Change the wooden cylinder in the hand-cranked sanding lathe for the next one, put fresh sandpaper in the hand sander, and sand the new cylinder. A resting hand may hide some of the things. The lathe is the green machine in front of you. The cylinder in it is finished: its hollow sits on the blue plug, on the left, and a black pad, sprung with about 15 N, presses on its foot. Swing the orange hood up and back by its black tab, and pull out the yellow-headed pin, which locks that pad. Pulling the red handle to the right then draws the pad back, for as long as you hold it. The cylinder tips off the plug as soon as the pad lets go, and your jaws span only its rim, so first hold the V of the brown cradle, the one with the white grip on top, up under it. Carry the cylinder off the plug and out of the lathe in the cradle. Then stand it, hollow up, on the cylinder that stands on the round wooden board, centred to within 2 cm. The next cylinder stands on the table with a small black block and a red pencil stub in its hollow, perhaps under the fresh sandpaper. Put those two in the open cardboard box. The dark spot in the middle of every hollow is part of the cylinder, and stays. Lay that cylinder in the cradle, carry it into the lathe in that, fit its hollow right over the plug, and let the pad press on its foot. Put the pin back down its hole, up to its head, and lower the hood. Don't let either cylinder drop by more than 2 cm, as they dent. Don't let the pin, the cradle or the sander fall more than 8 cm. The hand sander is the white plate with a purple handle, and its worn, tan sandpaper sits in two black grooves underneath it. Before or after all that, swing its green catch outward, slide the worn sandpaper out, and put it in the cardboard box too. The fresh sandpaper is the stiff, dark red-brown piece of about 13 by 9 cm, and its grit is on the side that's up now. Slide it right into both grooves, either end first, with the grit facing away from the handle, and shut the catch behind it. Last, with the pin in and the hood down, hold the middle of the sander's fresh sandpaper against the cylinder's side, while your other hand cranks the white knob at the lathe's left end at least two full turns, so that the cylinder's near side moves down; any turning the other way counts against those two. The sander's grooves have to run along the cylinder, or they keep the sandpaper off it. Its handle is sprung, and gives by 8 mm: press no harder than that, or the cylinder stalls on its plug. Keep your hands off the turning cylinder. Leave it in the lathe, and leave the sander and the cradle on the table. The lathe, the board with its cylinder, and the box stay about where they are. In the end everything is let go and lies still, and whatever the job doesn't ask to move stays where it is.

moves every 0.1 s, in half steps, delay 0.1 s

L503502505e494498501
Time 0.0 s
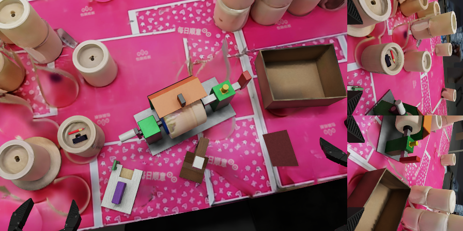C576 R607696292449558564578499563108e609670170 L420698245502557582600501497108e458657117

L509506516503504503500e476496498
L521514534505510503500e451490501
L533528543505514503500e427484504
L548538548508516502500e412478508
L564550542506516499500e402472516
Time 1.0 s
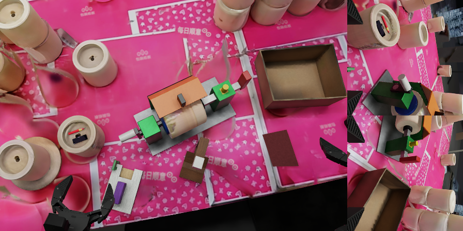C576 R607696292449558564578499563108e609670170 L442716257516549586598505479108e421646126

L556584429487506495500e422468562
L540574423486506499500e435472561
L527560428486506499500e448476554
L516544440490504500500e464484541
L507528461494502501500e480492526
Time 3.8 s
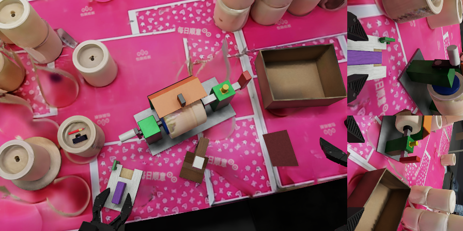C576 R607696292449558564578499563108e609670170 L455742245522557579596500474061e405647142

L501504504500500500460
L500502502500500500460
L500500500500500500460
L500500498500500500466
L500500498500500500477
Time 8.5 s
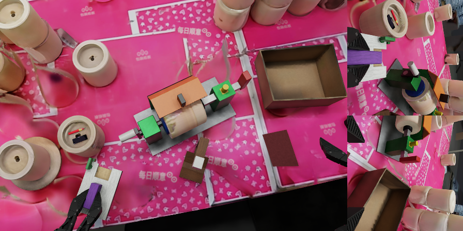C576 R607696292449558564578499563108e609670170 L443709246525553581595504469024e407621133

L553392580550538516490e493552513
L563378574556544523490e492560519
L570374561561548531490e490562524
L574380546559550536490e488562532
L569396530558550542490e487558538
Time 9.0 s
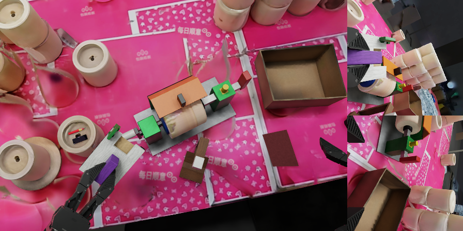C576 R607696292449558564578499563108e609670170 L462678262554519582568548444024e405635138

L562414516557546548490e486552544
L549438509552540551490e486544544
L536458506545536552490e486538544
L521474509538528548490e486530544
L508484510532520540490e487520536
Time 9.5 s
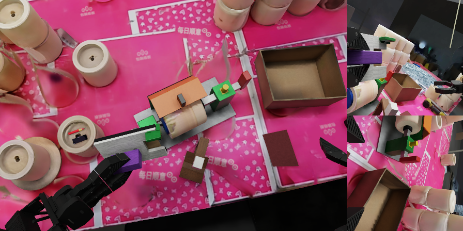C576 R607696292449558564578499563108e609670170 L475664264574518564515589458024e401645147

L502490511522514530490e491514529
L498496510512508519490e494508519
L499496506506502508490e496502507
hold
hold
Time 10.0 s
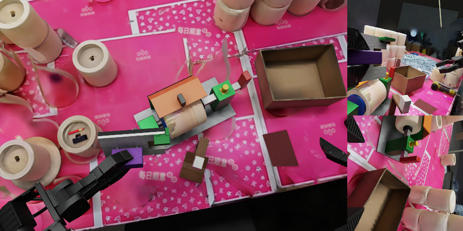C576 R607696292449558564578499563108e609670170 L475664265576523561498594467024e400648152

hold
hold
hold
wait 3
R482496508501496502500e503502505
R432486525506486512500e510508519
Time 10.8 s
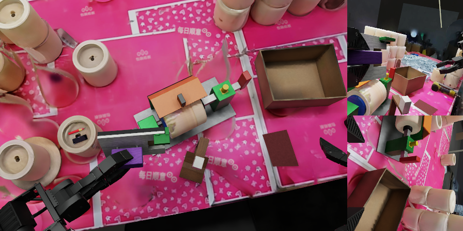C576 R607696292449558564578499563108e609671171 L475663265576522561498595468024e400648152

R365466542513472526500e520516539
R305446545514458536500e528522558
R268430528515448542500e534524576
R250418499510444545500e536520584
R252414463504440546500e535516588
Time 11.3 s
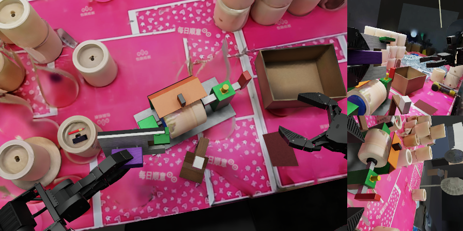C576 R564684300418533547553511584108e615674183 L475663265576522561498595468024e400648152

R272414428498440543500e532510590
R308424406491444537500e529504585
R346440396485450529500e525498576
R385454403484458523500e522494565
R422468422486470515500e518492547
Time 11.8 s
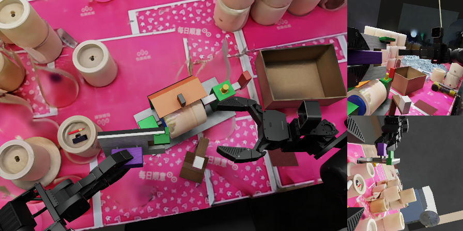C576 R513663278400500499499529596108e622676203 L475663265576522561498595468024e400648152

R456484453490482506500e510494529
R483494477498492501500e503498513
R496498493
hold
hold
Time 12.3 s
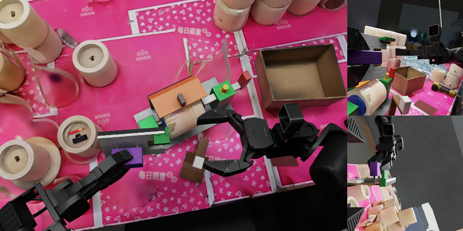C576 R507661272400497491491533594108e624675208 L475663265576522561498595468024e400648152

hold
R500500500500500500495
R500500500500500500495
R498502500500500500480
R496502499500500500482
R496502499500500500468
R496500499500500500476
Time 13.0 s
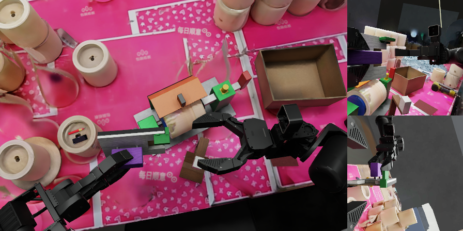C576 R507662271400497491490533594085e624675208 L475663265576522561498595468024e400648152

R496500499501500502468
R496500499501500502478
R496502501500500500468
R496504501500500500477
R496504501500500500467
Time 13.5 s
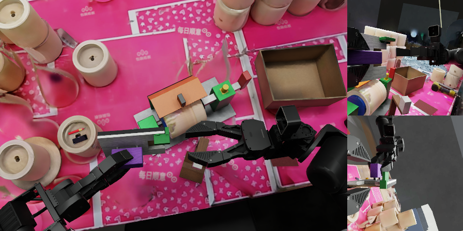C576 R506662271401496490490532594045e623676208 L475663265576522561498595468024e400648152

R496502501500500500477
R493500503500500500475
R489500502500500500484
R479500501500502500486
R473498502498502501494
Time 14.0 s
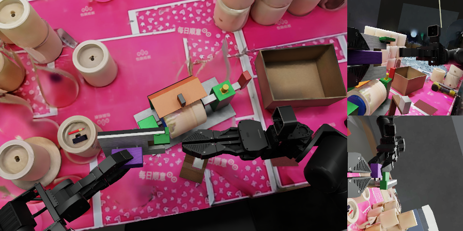C576 R503663271400497491490532594001e622677209 L475663265576522561498595468024e400648152

R470494497
R476494498
R475492500
R473488502
R475488500
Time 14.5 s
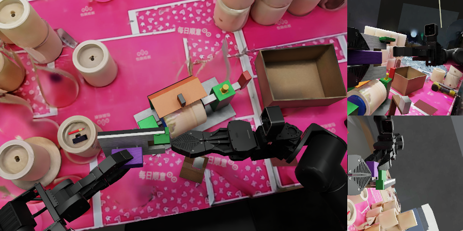C576 R497661271400496491490533594000e619679212 L475663265576522561498595468024e400648152

R487480503
R494474507
R492472508
R488474509
R488478506 L500504498
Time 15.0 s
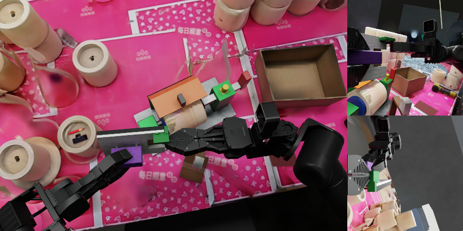C576 R494658271401497490490534594000e616680216 L474663266575522562499595468024e400648152

R490480506 L503506495
R493486503 L503506495
R496492501 L503506497
R504496501 L503504497
R510498502 L503504497
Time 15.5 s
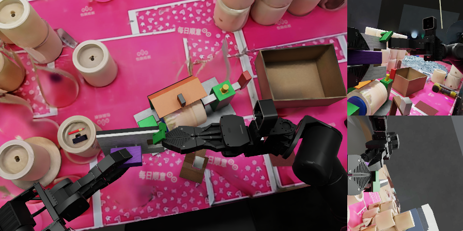C576 R493656272401496491490533594000e616681218 L474663265575522562499595468024e400648152

R517504506502500500514 L503504497
R523512507500500500506
R522518509500502500505
R516522510500502500505
R510522509499500498507
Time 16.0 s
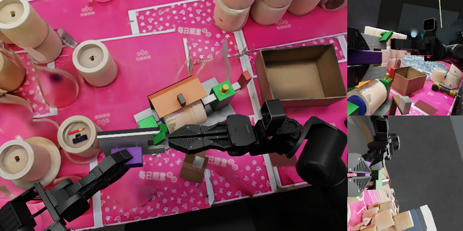C576 R497658273401495490489531594005e618680216 L475663265576522562498595468024e400648152

R510520509499500498506
R509518506
R509518506
R505512505
R503512505498500500511
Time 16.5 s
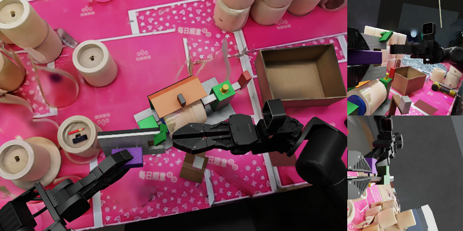C576 R499662274401496490489532594011e619679214 L475663265576522561498595468024e400648152

R501514504500500500511
R501514504500502500508
R501512504
R501510504
R501510504
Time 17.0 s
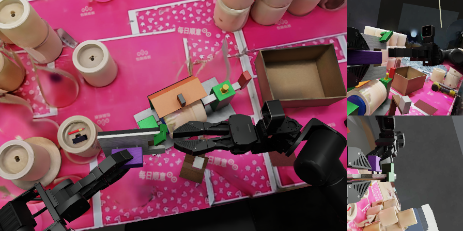C576 R499664274401496490490532594021e619679214 L475663265576522561498595468024e400648152

R501510504
R501510504
R501510504
R501510502
R501506502
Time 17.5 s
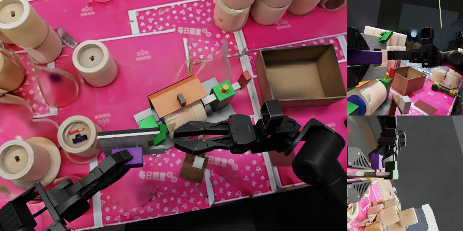C576 R499666275401496490490532594021e618679213 L475663265576522561498595468024e400648152

R500506502
R499508504
R501510504
R501510504
R499506504
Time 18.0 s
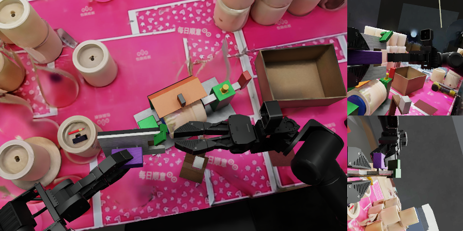C576 R500668275401496491490532594021e618679213 L475663265576522561498595468024e400648152

hold
hold
hold
R495500503
R489500502
R484500498
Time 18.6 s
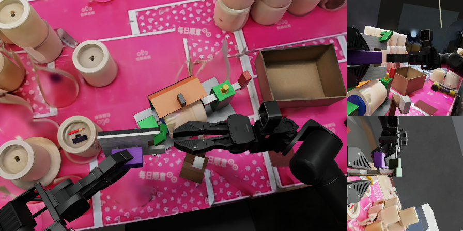C576 R499668276401496491490532594021e617680213 L475663265576522561498595468024e400648152

R480500497
R480498497
R482496498
R484496498
R490498500
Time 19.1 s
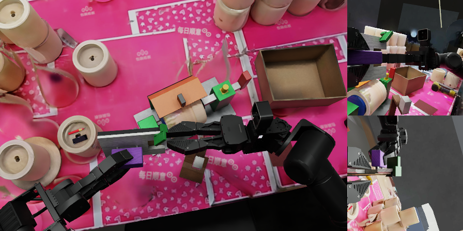C576 R494668275400496491490532594021e615681214 L475663265576522561498595468024e400648152

R492498498
R490498500
R488500499
R488498499
R490500500
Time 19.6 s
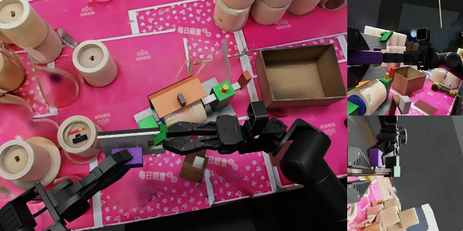C576 R492668275401496491490532594021e614682215 L475663265576522561498595468024e400648152

R492500500
R492500500
R492500500
R490500500
R492502500
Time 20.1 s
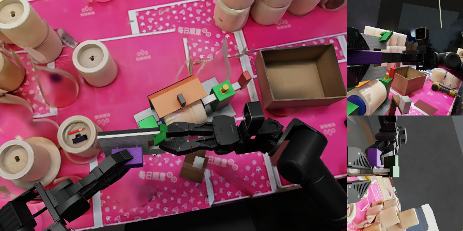C576 R490668275401496491490532594021e612683216 L475663265576522561498595468024e400648152

R492502500
R492500500
R490500500
R492500500
R496500499500500500479
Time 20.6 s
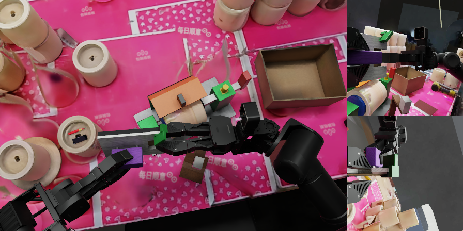C576 R488668275401496491490532594021e611683217 L475663265576522561498595468024e400648152

R498502500500500500479
R500502500500500500487
hold
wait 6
R508500502
R518500502
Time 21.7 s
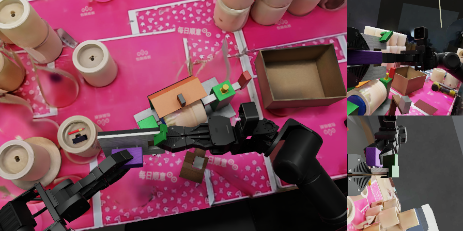C576 R488668275401496491490532594002e611683216 L475663265576522561498595468024e400648152

R526500504
R530502503
R530502503
R530502503
R522500503
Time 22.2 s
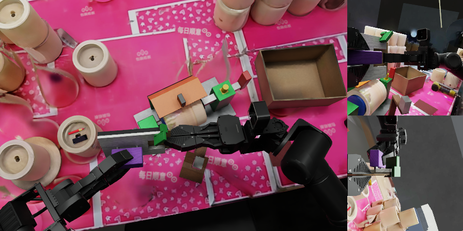C576 R495668275401496491490532594002e615681214 L475663265576522561498595468024e400648152

R522500503
R528500502
R532502503
R530502503
R528500502
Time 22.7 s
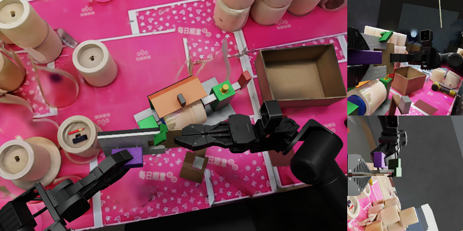C576 R500668276401496491490532594002e618679212 L475663265576522561498595468024e400648152

R528502502
R530502503
R530502505
R530502505
R528502502
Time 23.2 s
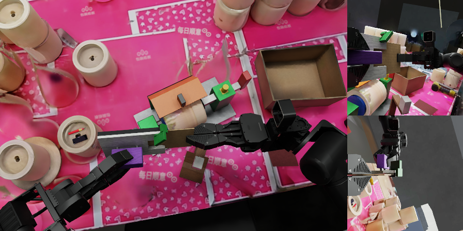C576 R508669276401496491490532594002e622677210 L475663265576522561498595468024e400648152

R528502502
R528502502
R528502504
R526502504
R524500504
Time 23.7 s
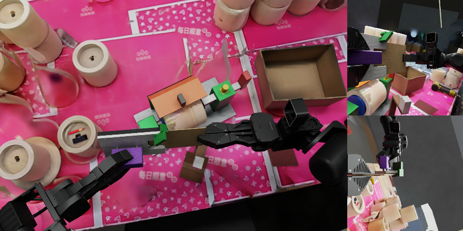C576 R514669277401496491490532594002e625674208 L475663265576522561498595468024e400648152

R520500503
R518500502
R516502502
R516502502
R514500501
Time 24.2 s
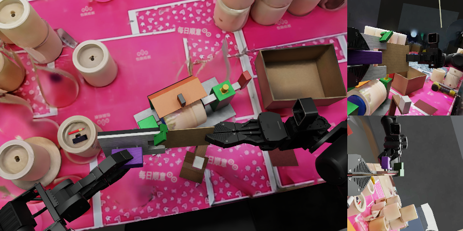C576 R519669277401496491490532594002e626673206 L475663265576522561498595468024e400648152

R514500501
R512500503
R510500502
R510500502
R510500500
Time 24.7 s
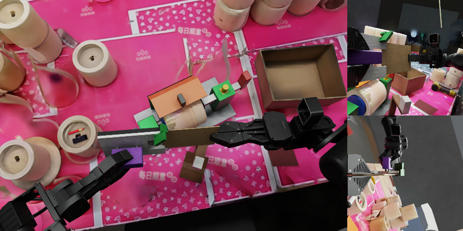C576 R522669278401496491490532594002e627672205 L475663265576522561498595468024e400648152

R510500500
R510498500
R506498501
R506500501
R508500500
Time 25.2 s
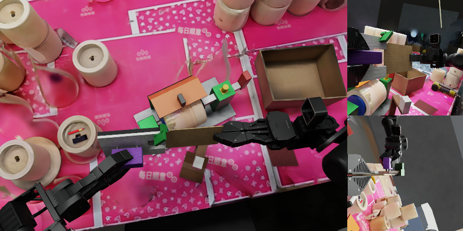C576 R524669278401496491490532594002e628671205 L475663265576522561498595468024e400648152

R510500500
R510498502
R508498502
R506500501
hold
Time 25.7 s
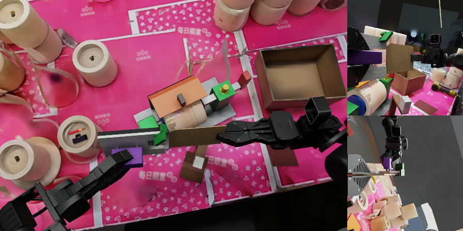C576 R526669278401496491490532594002e628671205 L475663265576522561498595468024e400648152

hold
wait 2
R510508509504498493499e507494512
R537530533514496475499e526478539
R577548575530494451499e545456572
R622544619543494432499e557430600
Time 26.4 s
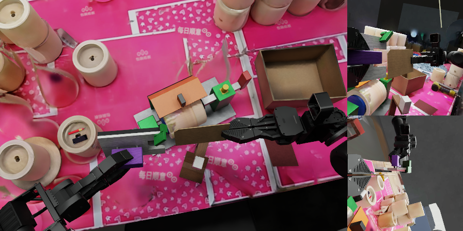C576 R534676284402515488492524597002e633664212 L475663265576522561498595468024e400648152

R661512657549498421499e559404610
R687458677550506417499e553382607
R691404676549512423499e540372592
R672368651544514434499e526378572
R636366614534514450499e515398551
